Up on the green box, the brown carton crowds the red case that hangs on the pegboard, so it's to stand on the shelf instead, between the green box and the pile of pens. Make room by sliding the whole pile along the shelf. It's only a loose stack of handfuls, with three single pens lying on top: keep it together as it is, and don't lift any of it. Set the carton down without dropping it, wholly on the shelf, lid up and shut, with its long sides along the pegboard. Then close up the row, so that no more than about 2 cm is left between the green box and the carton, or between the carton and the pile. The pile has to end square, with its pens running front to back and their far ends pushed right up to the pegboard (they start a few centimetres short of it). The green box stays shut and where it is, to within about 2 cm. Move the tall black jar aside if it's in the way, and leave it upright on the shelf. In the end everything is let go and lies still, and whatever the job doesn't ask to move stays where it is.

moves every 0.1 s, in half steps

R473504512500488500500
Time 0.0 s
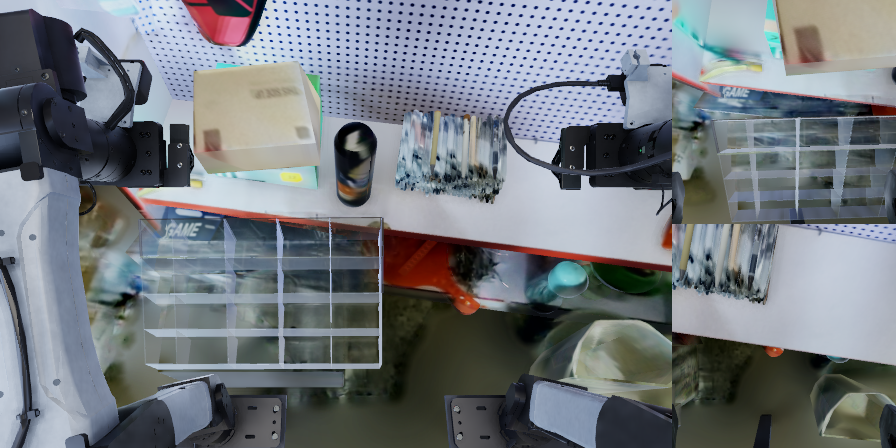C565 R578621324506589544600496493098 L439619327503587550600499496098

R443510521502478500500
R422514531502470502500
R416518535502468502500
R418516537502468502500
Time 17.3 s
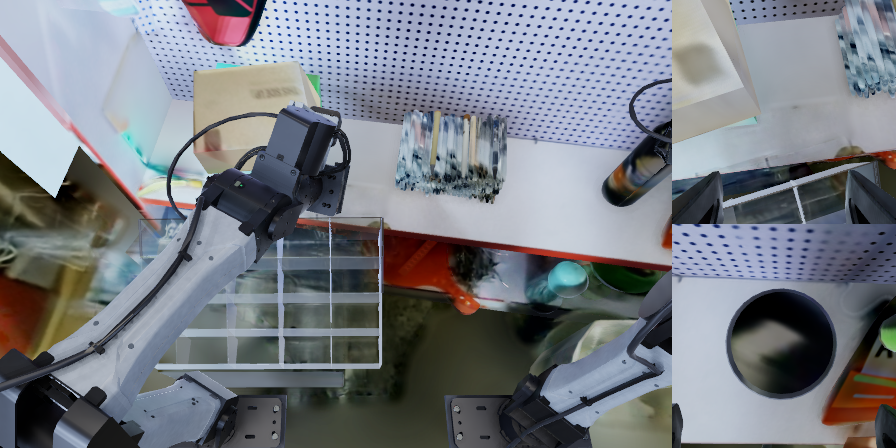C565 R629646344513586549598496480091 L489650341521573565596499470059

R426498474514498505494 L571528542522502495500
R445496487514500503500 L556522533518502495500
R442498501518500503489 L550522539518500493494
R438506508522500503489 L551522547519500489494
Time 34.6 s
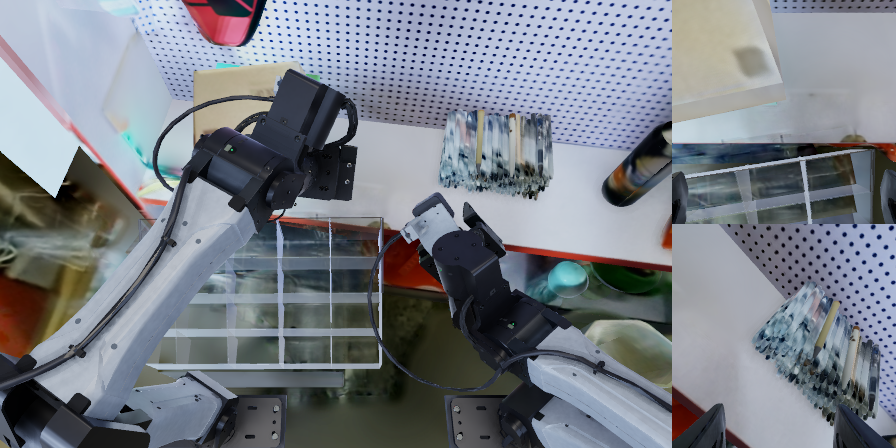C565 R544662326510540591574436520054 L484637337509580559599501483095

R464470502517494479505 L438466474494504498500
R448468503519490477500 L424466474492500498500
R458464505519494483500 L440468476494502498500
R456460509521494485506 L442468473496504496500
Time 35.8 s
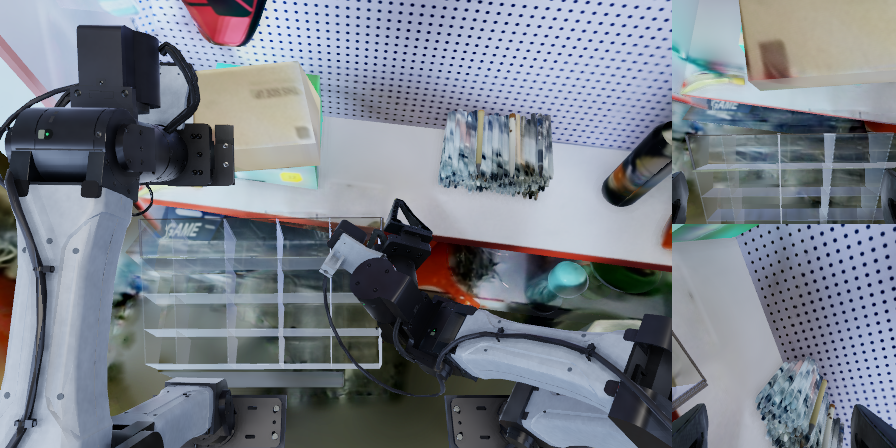C565 R519662327500524597542412522071 L448623331500584554600502497095

R433452514521490491507 L450480475492508494500
R421458515521488487500 L437474478492504494500
R435460512519490489500 L455480483494506494500
R429460512521490487507 L485492485494510494500
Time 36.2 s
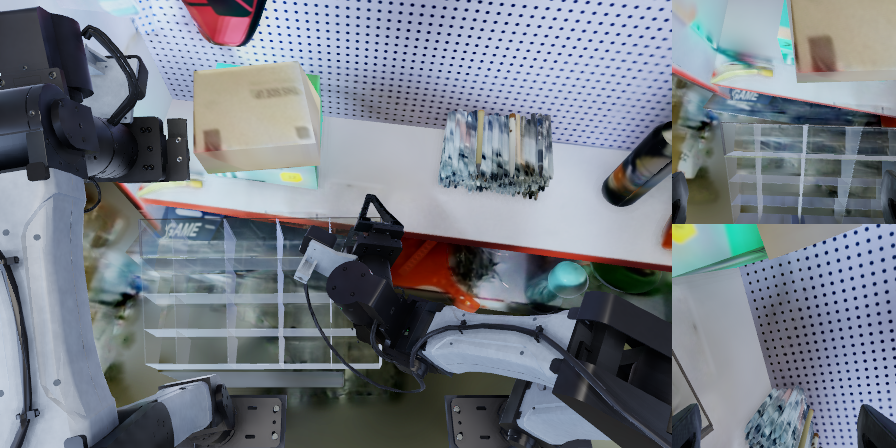C565 R510661329495519598531407519077 L437619329498586551600502501095

R419458513521488485507 L509502487496514494500
R413462513521486485500 L515504491498512494500
R409462512521484483507 L512500495502508494500
R409462512523484481507 L512500497502506494500
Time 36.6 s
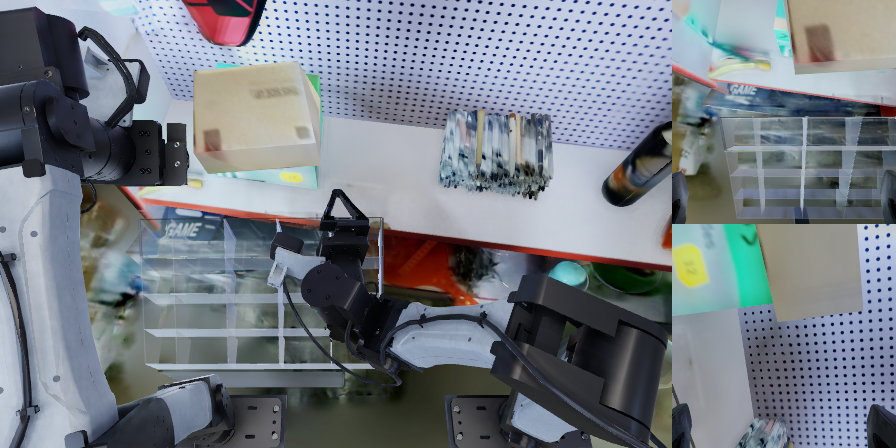C565 R498661330488513598518403515087 L437620328499587549600502498095

R410462509521484481500 L510498499502506494500
R407464512521482481507 L508498498502504494500
R407464514519482479507 L506500498
R405468514519482481500 L504500498
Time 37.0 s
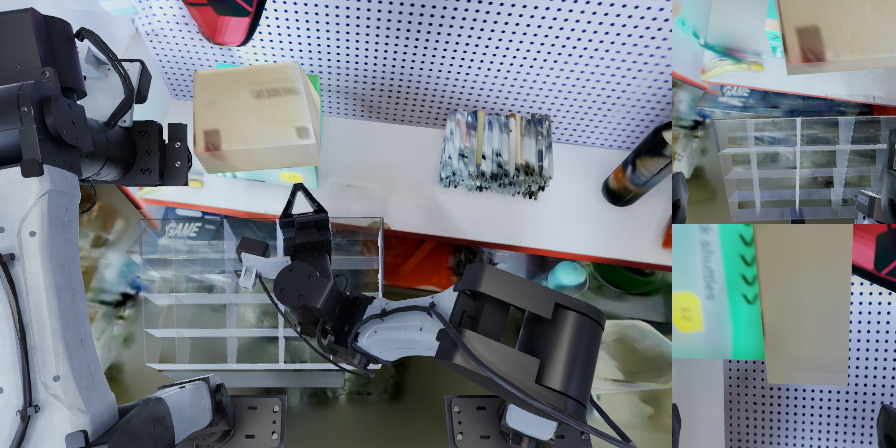C565 R485659333482507598504400508095 L438620328503587549600499496095

R428472508513484487500
R447476517511488491500
R460478526508490496500
R462478534508492500500
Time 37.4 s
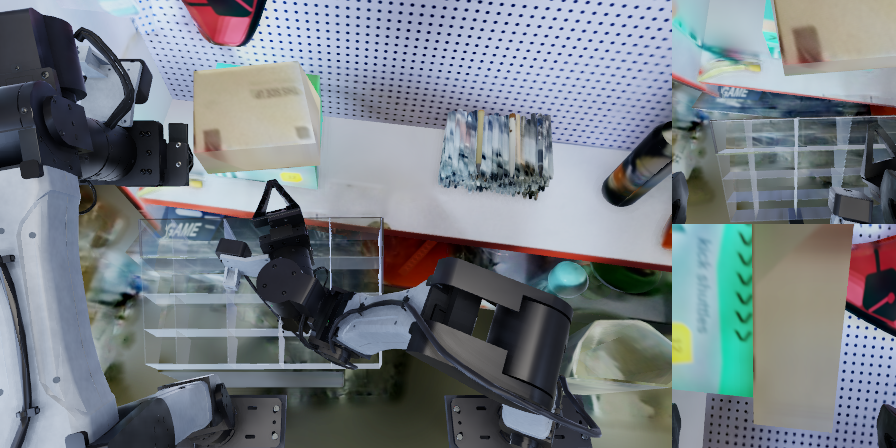C565 R478659335477505597497400504095 L439619328503587550600499496095

R466482534506494502500
R472482530504494502500
R473482526504494504500
R475480522504494504500
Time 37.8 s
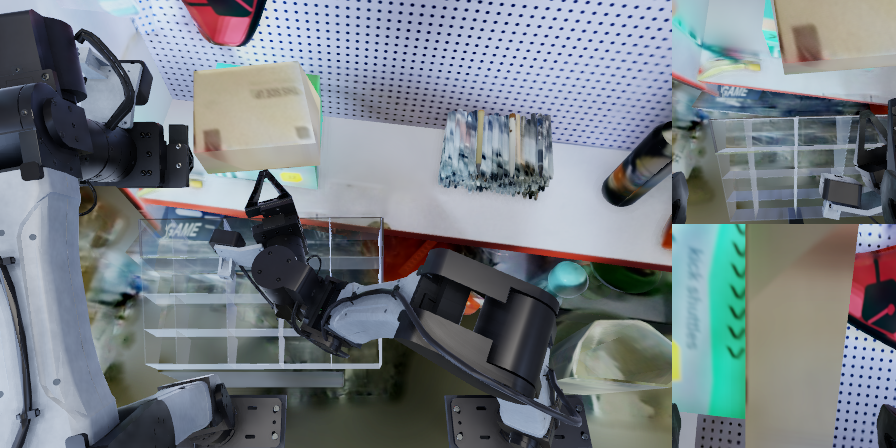C565 R475659338476504597495400503095 L439620327503587550600499496095

R477484521504496502500
R477484521
R477484521
R481484517
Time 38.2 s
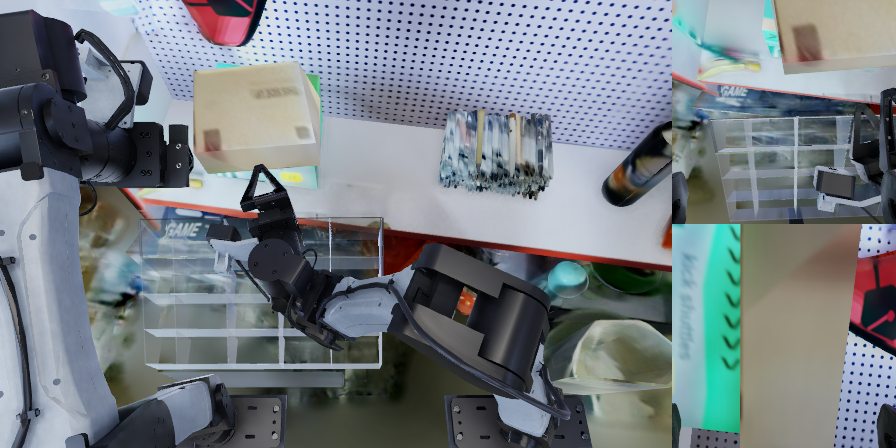C565 R473659341476504597495400503095 L439620327503587550600499496095

R487486513
R489488509
R488488507
R488488507
R488488507
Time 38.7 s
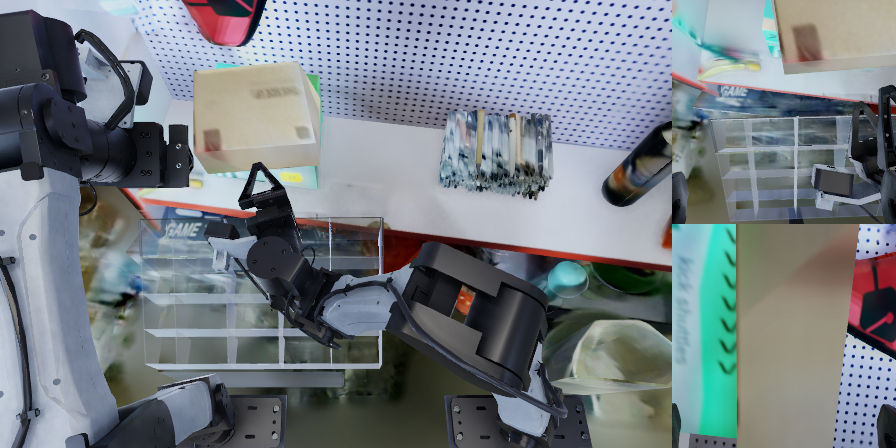C565 R473658342475503597495400502095 L439620327503587549600499496095

R490490507
R494494504
hold
hold
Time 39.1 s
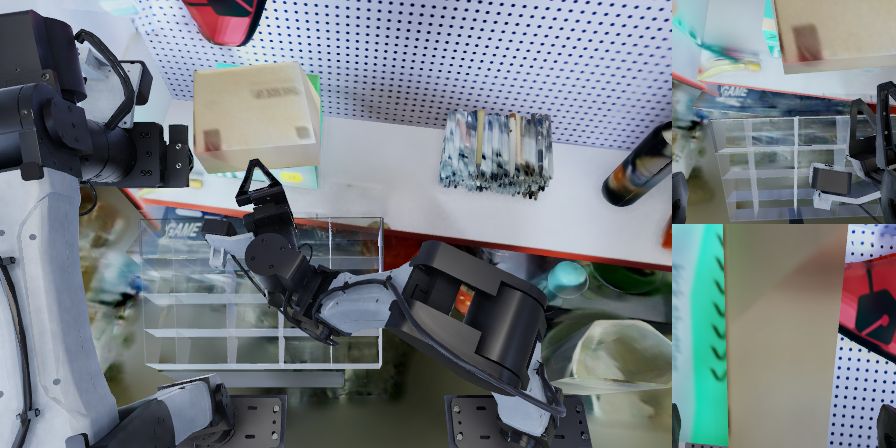C565 R472657342474502597496400502095 L439620327503587550600499496095

hold
R493502520
R484506539
R479510555
R480514559
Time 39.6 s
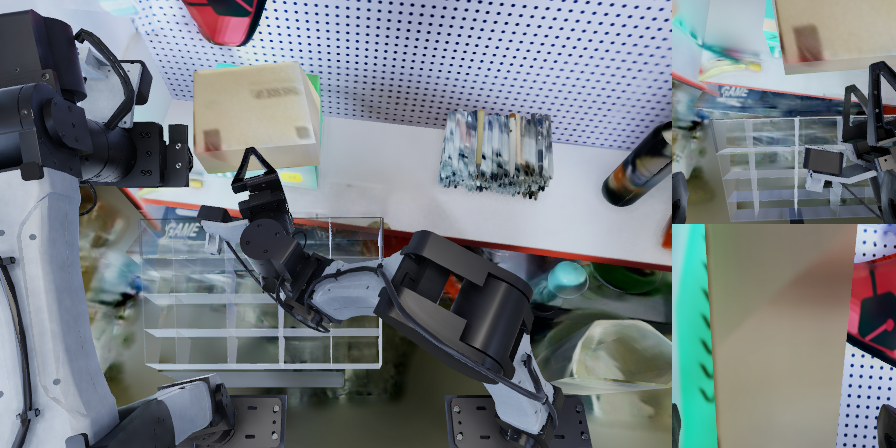C565 R470657349475501597498400501095 L439620327503587550600499496095

R480514559
R479512557
R484508541
R489508525
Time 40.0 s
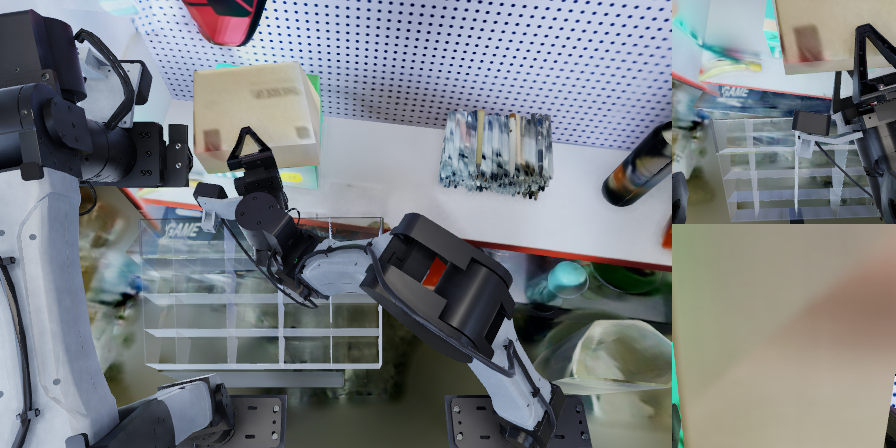C565 R467658358476501597498400501095 L439620327503587550600499496095

R492508508498496496490
R494508500498496496490
R496508500498498496494
R498506500
